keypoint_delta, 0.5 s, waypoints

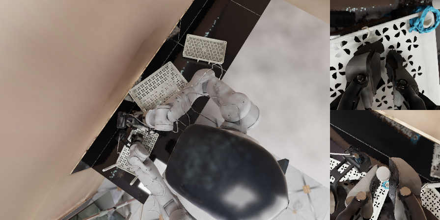R -196 900 110, -80 60 3, 4 0 100, 10. L -176 1148 49, -16 86 49, 60 -31 74, 3. Camera 1196, 0 98 18, 100 0 0

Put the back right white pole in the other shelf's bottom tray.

R499492500497497509497497489 L500502499503500502498503495
